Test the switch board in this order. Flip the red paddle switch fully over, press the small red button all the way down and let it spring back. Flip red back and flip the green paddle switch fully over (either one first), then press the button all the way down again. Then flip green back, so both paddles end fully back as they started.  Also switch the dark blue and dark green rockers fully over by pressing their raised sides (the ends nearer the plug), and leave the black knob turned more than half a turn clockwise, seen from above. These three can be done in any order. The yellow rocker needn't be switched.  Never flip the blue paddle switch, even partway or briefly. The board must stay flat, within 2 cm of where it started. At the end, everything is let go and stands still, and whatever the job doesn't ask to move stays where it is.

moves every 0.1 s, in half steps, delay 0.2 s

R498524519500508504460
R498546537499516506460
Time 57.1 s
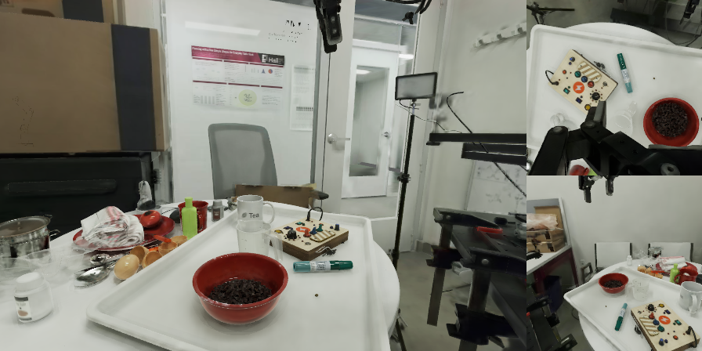C510 R529470365525596511482515403088e625372328

R497568554498520508460
R499582564498522508460
R498586565498520508460
R498562546499516506460
R497560543501516507460
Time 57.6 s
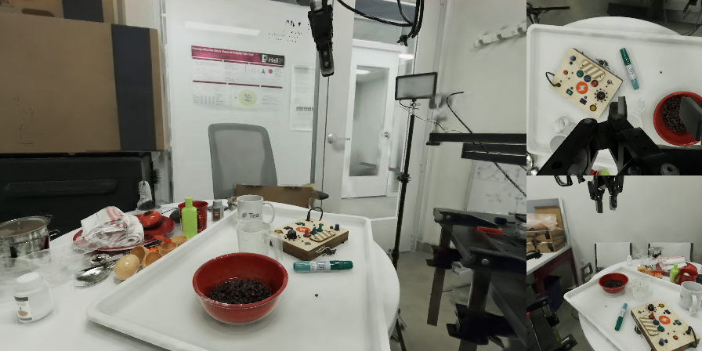C510 R529478372522597508473514405049e622373330

R495562544500516509465
R496570551502518510475
R500556542501514507485
R501560545501514507495
R497564547501516507500
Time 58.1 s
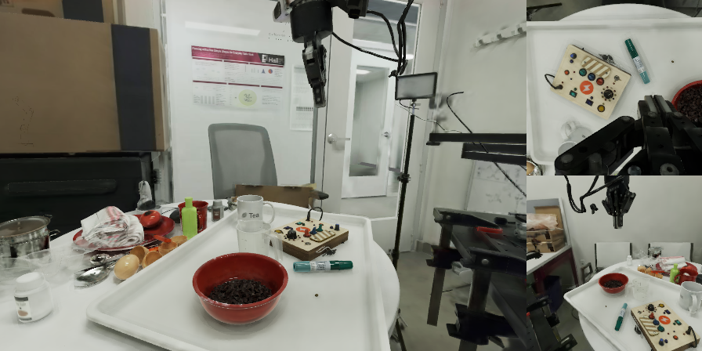C510 R528491381518598506464512407003e615373334

R497574554501518507500
R498558541500514504500
R498562541499514506500
R496566545501516507500
R494574550500518509500
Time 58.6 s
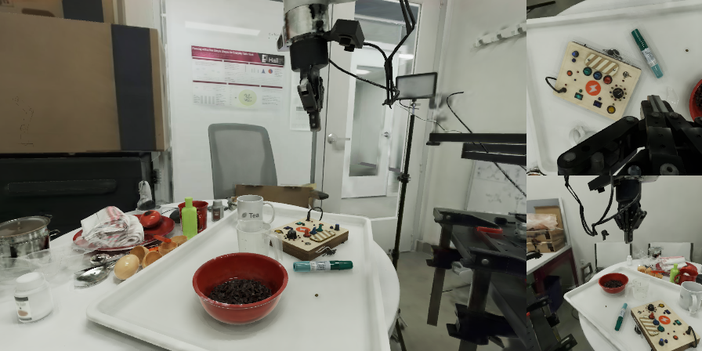C510 R528502390516599504457510411000e609375339

R497558539499514506500
R497564539499516506500
R494566541498518508500
R490574549500520509500
R493558539499516506500
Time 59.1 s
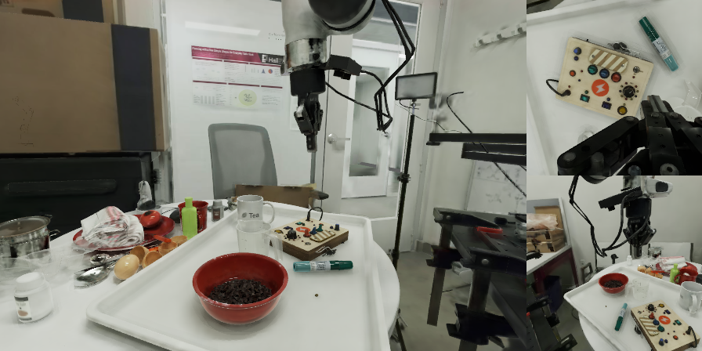C510 R528514397512599503449509414000e602378345

R489564541499516506500
R487568542498516508500
R485578550500518509500
R487562541499516506500
R489568541499516506500
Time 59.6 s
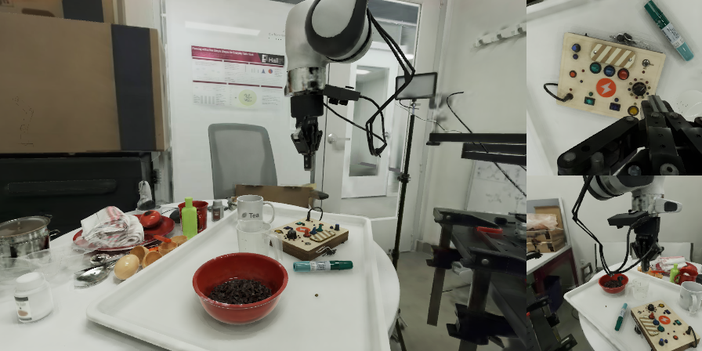C510 R528526404508600502442507419000e595383352

R487572542498518508500
R486580544500518509500
R489564537499514506500
R488570534499514506500
R487570532499516506500
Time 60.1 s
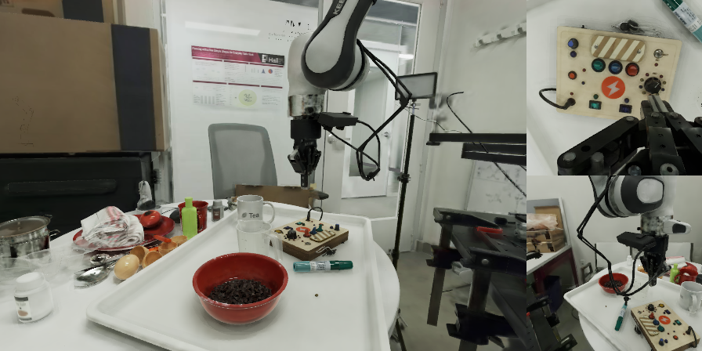C510 R527539410505600501435504424000e588390359

R486570529500516509500
R487566527499514506500
R488548521499510506500
R486540516500508504500
R484532510500506504500
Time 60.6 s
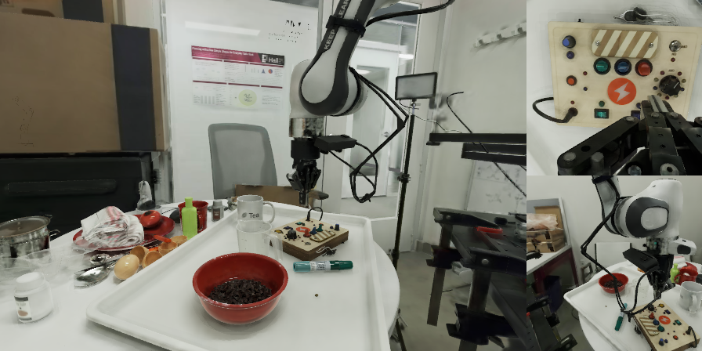C510 R527551415502600501429502429000e582397365

R486528507498504504500
R487526505
R488524506
R488524506
R490522506
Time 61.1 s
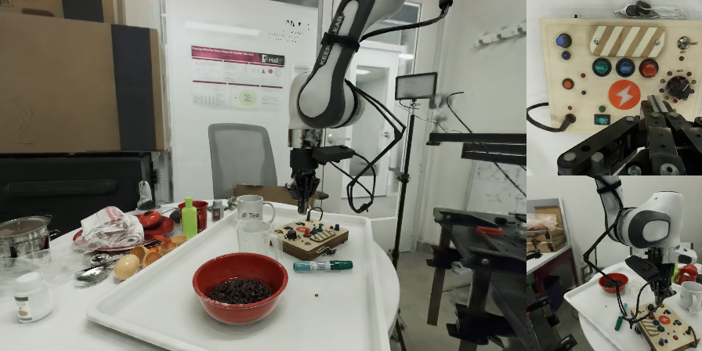C510 R527557416502600500428502430000e579402368

R488522506
R489516504
R489512504
R489506504
R489502504
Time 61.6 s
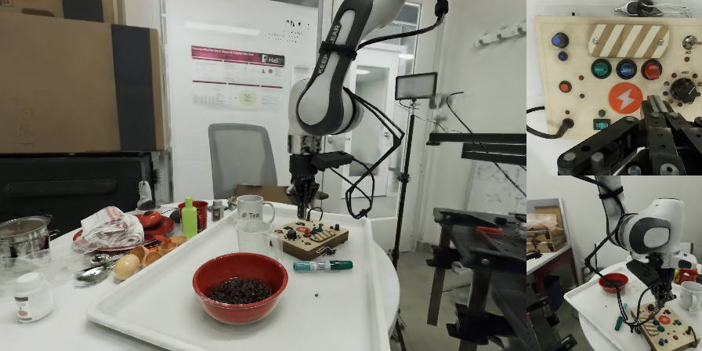C510 R527560417502600500428502431000e578404370

R492500503
R492500503
R495502502
R496502503
hold
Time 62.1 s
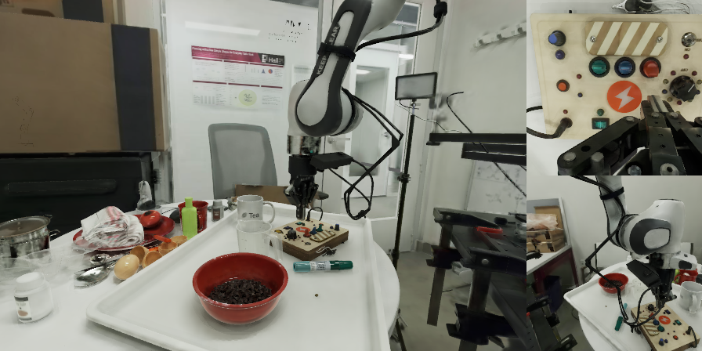C510 R526561417501600500427501431000e578405370

hold
hold
hold
hold
R488520501
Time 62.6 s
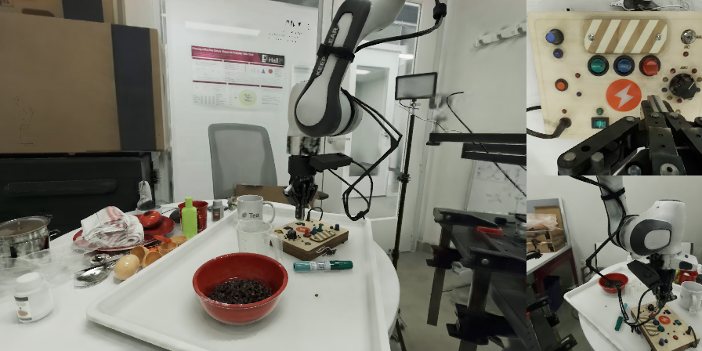C510 R525561417500600500427500432000e578405371

R479538503
R479538503
R487540500
R496538500
R509522491
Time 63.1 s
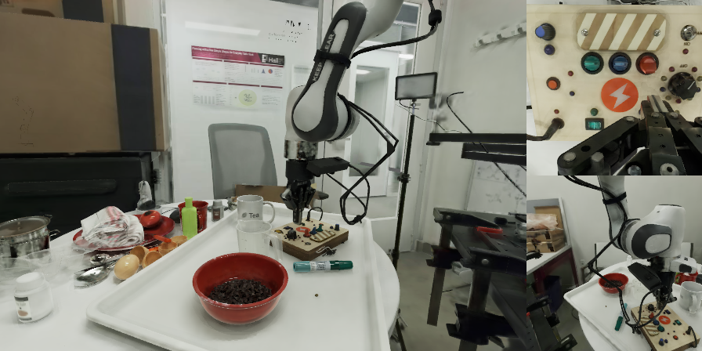C510 R524564417500600500427500431000e576408372

R516508485
R519496483
R520490481
R523486480
R525482476
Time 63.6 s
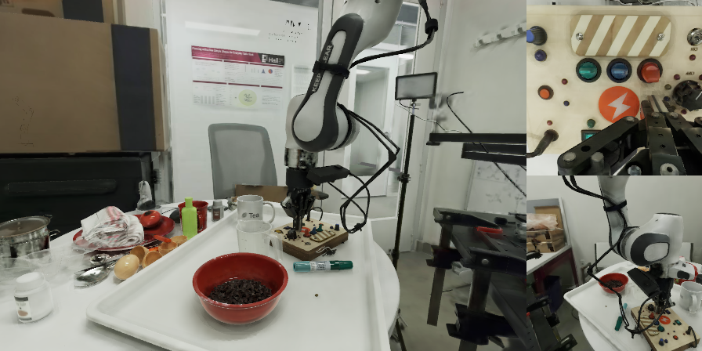C510 R524569416500600500427500431000e575411373

R526480477
R527476475
R527474475
R524474478
R519474483
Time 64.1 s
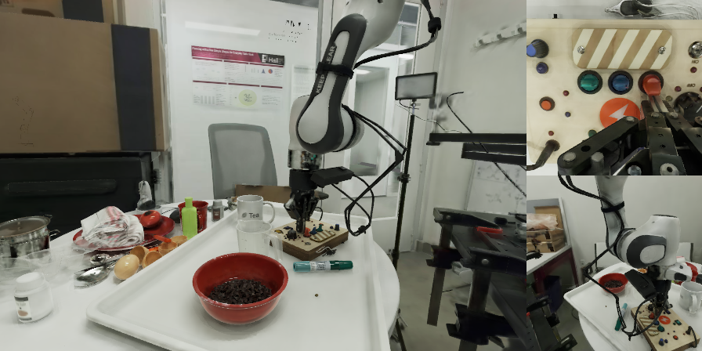C510 R526569415500600500427500431000e575411373

R517476484
R516478485
R516480485
R514480484
R513482486
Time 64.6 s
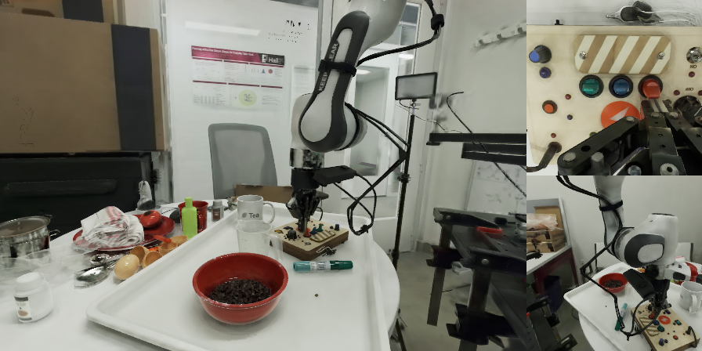C510 R527568414500600500427500431000e576409372

R510486489
R506492492
R502498496
hold
R498506504
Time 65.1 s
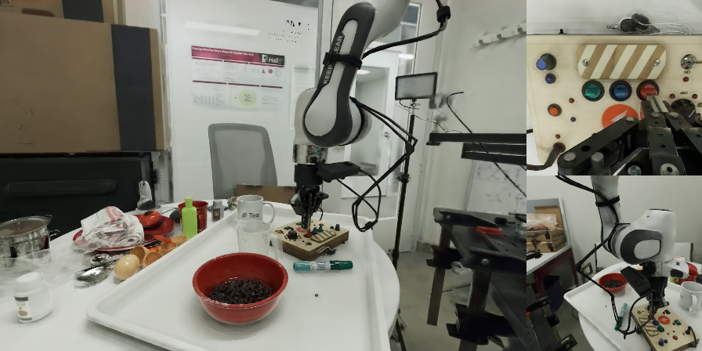C510 R529566412500600500428500431000e577406371

R499506506
R499506506
R499506506
R499506506
R498506504
R496506503
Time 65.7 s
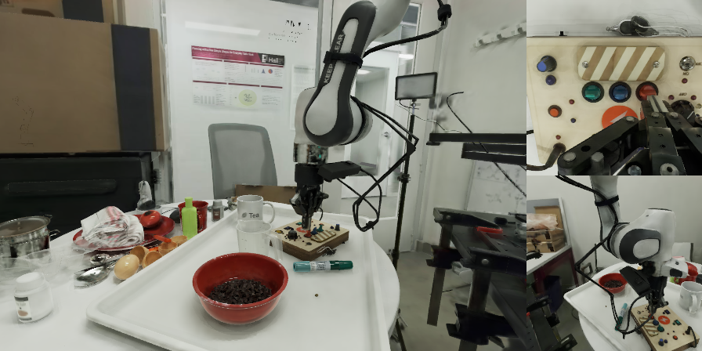C510 R529565412500600500427500431000e577406371

R496506503
R496506503
R496506503
R496506503
R497504501
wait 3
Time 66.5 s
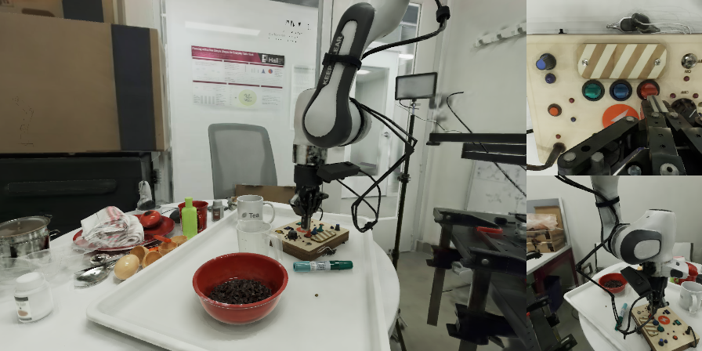C510 R529566412500600500427500431000e576407371

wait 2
R489494519
R477492540
R489488561
R507488574
R540494574
R566500571
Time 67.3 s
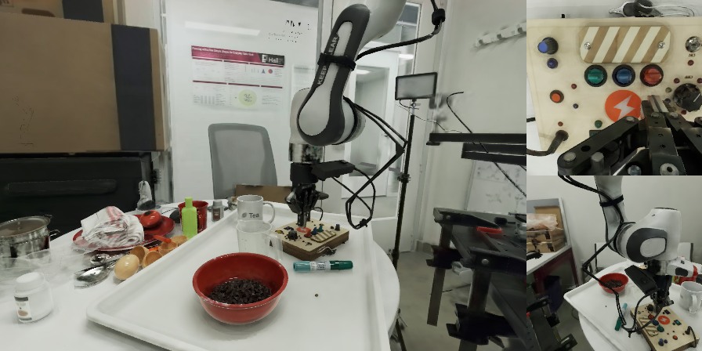C510 R527565417500600500427501432000e577408372

R566504556499494502500
R566508547499494502500
R560510537499492502500
R551510528499492502500
R538514522501492503500
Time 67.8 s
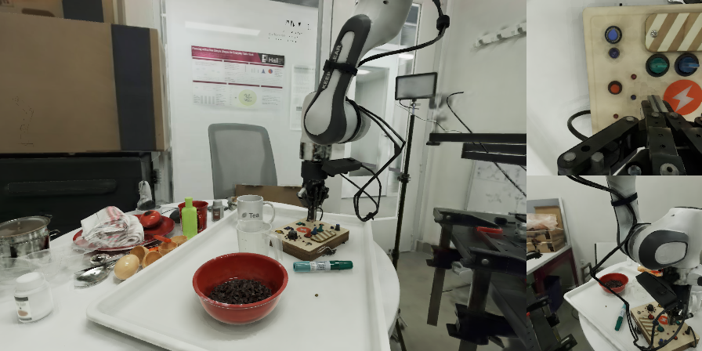C510 R537565429501600500426501433000e581408377

R527518517501494503500
R515514511501494503500
R505516509502494505500
R497516512502494505500
R494516513502494505500
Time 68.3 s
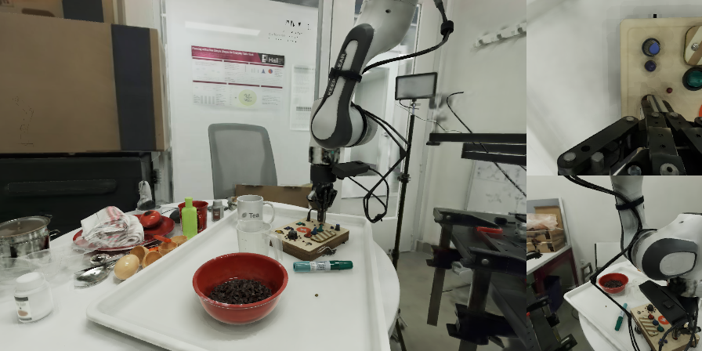C510 R544568432502600499426501433000e583410381

R494518513502494505500
R494520508502494505500
R495522506502494505500
R496528505502494505500
R496532503502494505500
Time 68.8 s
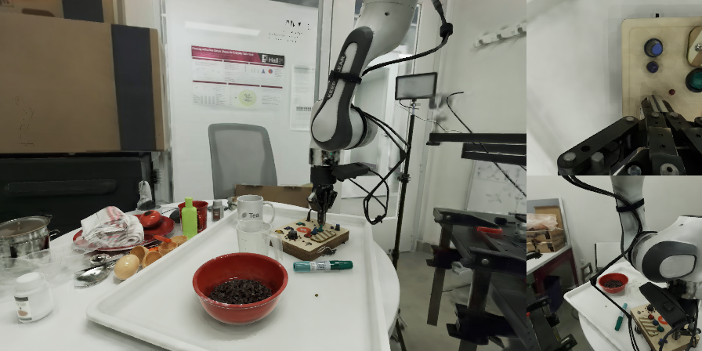C510 R544569432502600499426501433000e583410381

R496532503502494505500
R496532503502494505500
R496532503502494505500
R496532503502494505500
R496532503502494505500
R496532503502494505500
R496530503502494505500
R497530501502494505500
R497530501502494505500
R505498494500494504500
R512464484500494504500
R515448467500494504500
R517432450500494504500
R524436430501494503500
R528444418503494504500
R526466413503496504500
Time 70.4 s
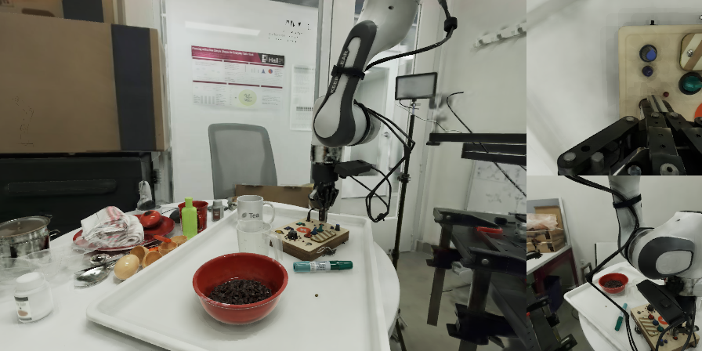C510 R545566430502600499426501433000e584408379

R522482415
R509504440
R495514464
R487520485
R486518498
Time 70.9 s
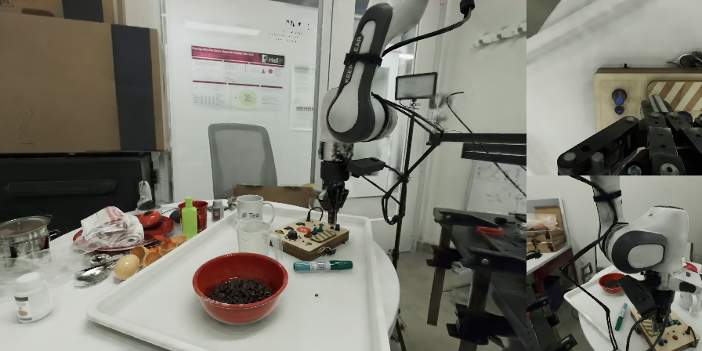C510 R548564417502600499427501432000e584402375

R483516508
R480512515
R475510519
R477506516
R479504517
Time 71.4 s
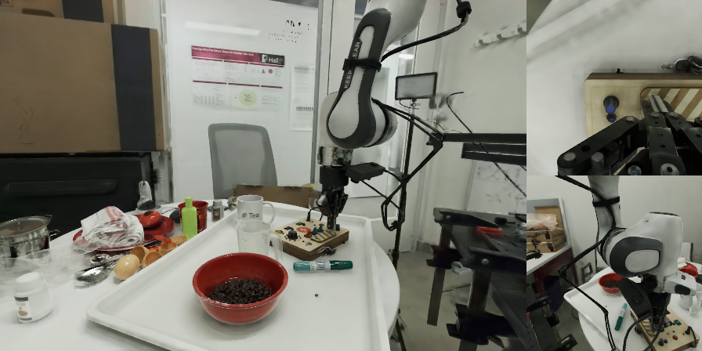C510 R547567416502600499427501431000e583404375

R481500517
R481498517
R484498515
R489498510
R493500506
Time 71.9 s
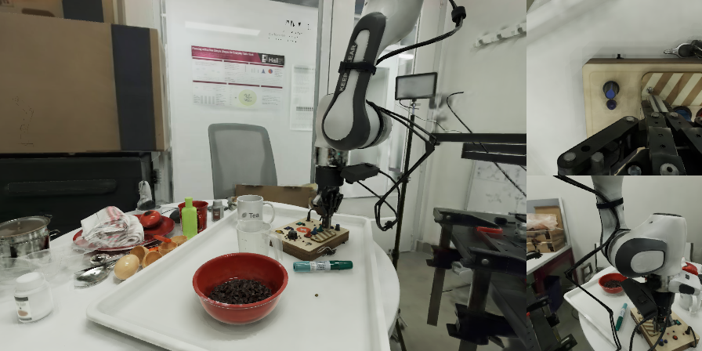C510 R544567419501600500427501431000e582406376

R493500506
R494498504
R494498504
R494498504
R495498502
hold
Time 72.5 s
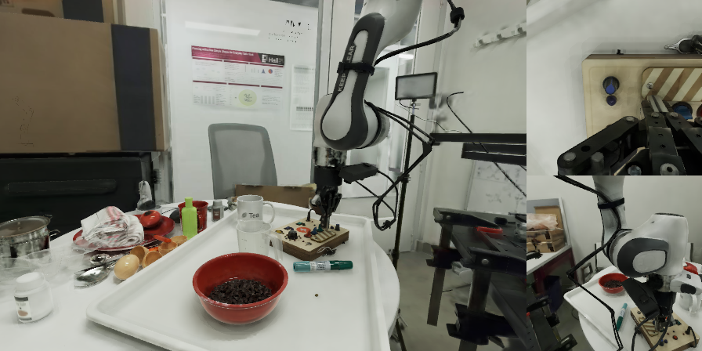C510 R543567419501600500427501431000e582406376

hold
hold
hold
hold
hold
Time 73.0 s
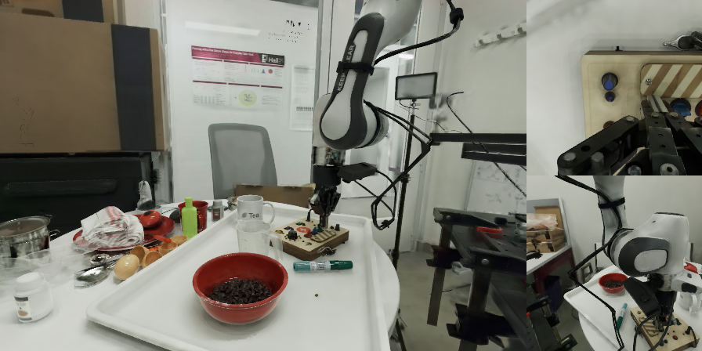C510 R543567419500600500428500431000e582406376

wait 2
R498492504
R495484506
R493476510
R490470511
R489456499
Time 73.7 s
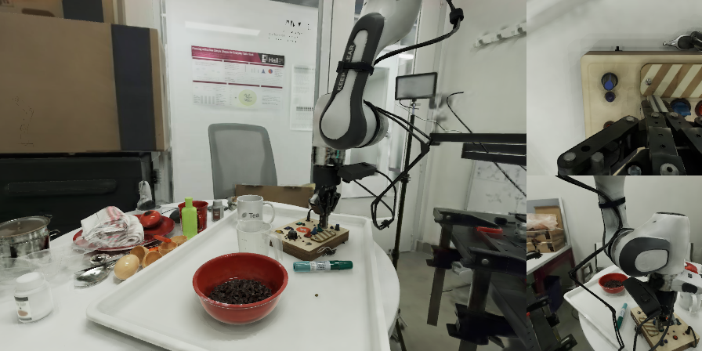C510 R542567420500600500427500431000e582406376

R492444485
R493452455
R498464424
R495480403
R491492398
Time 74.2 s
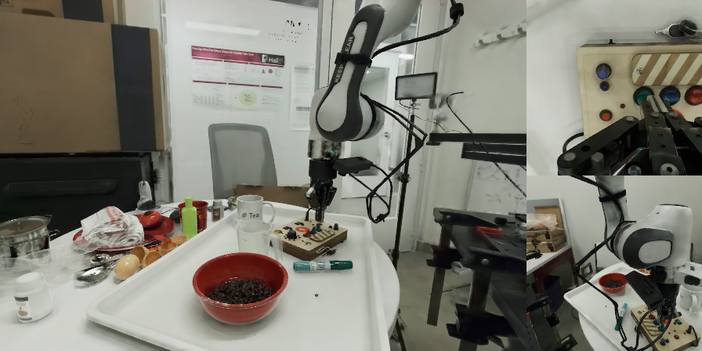C510 R539563419500600500427500431000e583404374

R491492425
R487504456
R485510484
R484518501
R481524507
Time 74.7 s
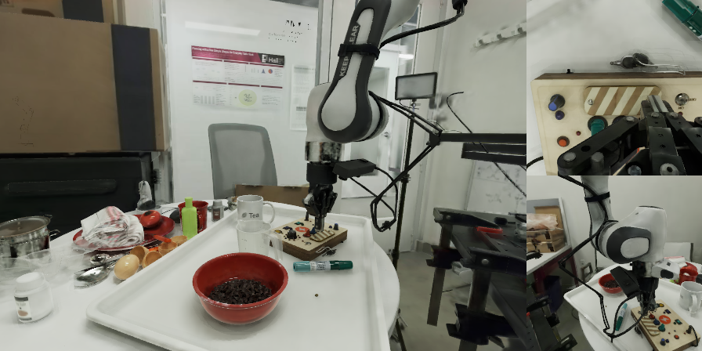C510 R536564405501600498428500431000e580402369

R481524507
R481520511
R482514516
R484510519
R484504519
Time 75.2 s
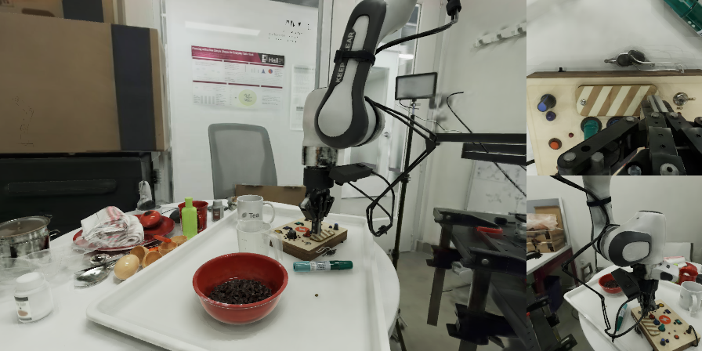C510 R534567406501600498428500431000e578404370

R486502520
R488500521
R492500516
R498502513
R502502510
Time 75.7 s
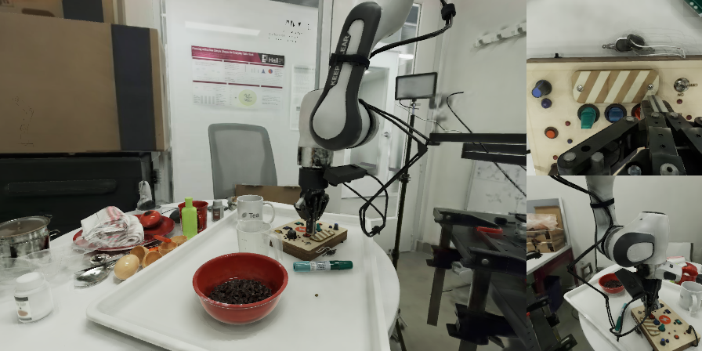C510 R531567408500600499428500431000e577406371

R503502508
R503500508
R503500508
R503500508
R502500505
hold
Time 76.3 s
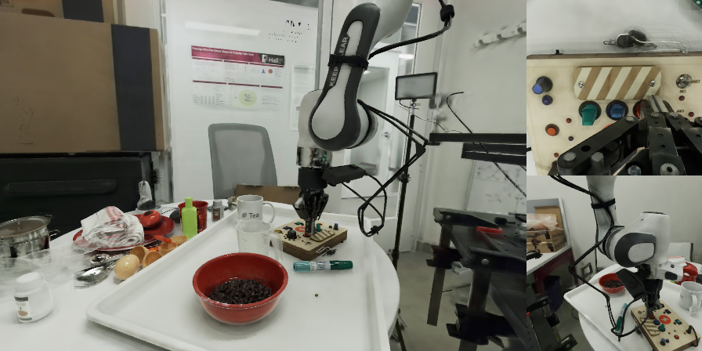C510 R531567409500600500427500431000e577406371

hold
R497500496
hold
hold
hold
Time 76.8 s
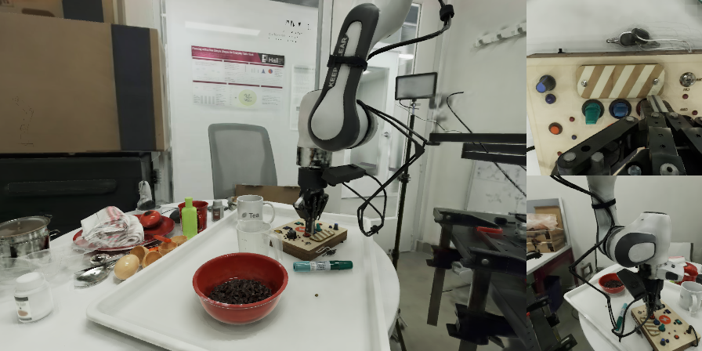C510 R531567410500600500427500432000e576406371

hold
hold
hold
hold
hold
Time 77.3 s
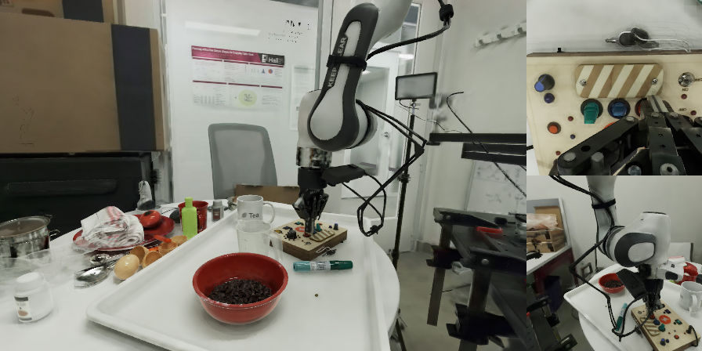C510 R531567410500600500427500431000e576406370

R499498502500496500500
R497494505
R497492507
R494490508
R494492508
R497492507
R497492505
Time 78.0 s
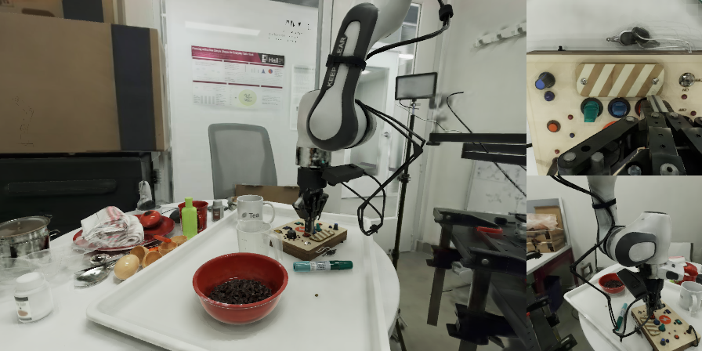C510 R531567410501600500429501430000e576407370

R497492505
R497492505
R497494505
R500494504
R501494503
R502496501
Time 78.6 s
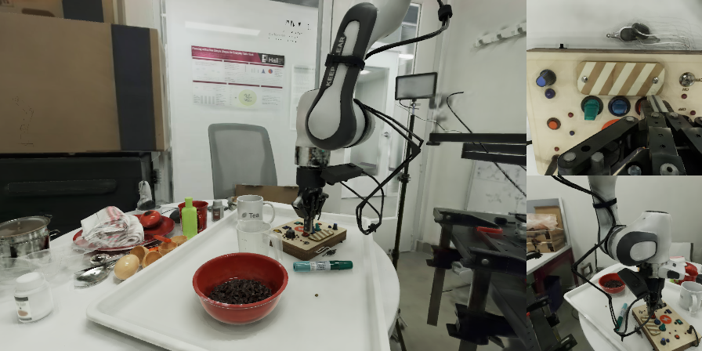C510 R530567410500600500429501430000e576406370

R503496499
R503496499
R503496499
R502496496
R502498496
R502500496
R503500495
R503500495
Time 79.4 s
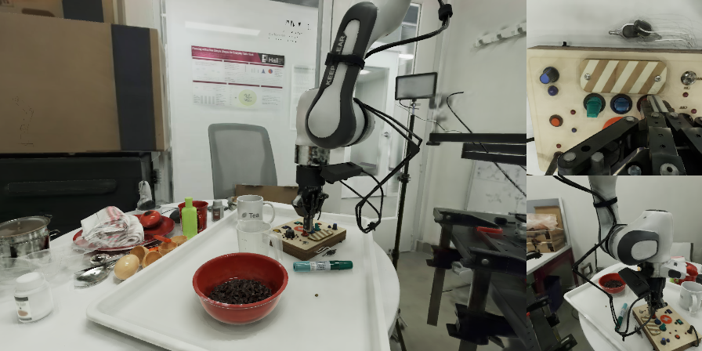C510 R530566411500600501429501430000e576406370

R503500495
R503500495
R503500495
R502500496
hold
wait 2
